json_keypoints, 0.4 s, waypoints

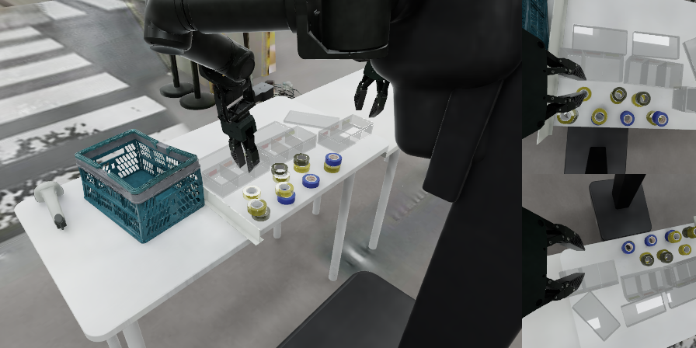R 315 -409 132, 5 20 -98, 97 -25 0, 59. L 399 65 92, 3 -20 -98, -100 -7 -1, 32. Camera -291 667 709, 59 -56 -58, -69 -72 0
{"right": {"points": [308.0, -432.4, 249.6, 276.4, -398.6, 132.1, 352.8, -418.5, 132.3]}, "left": {"points": [396.1, 88.8, 210.1, 373.5, 63.4, 92.1, 425.4, 67.1, 92.8]}}

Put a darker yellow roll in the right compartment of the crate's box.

{"right": {"points": [308.3, -432.8, 249.7, 276.0, -398.7, 132.2, 353.6, -418.9, 132.3]}, "left": {"points": [292.7, 140.2, 189.8, 249.6, 113.6, 71.7, 340.9, 126.3, 71.4]}}
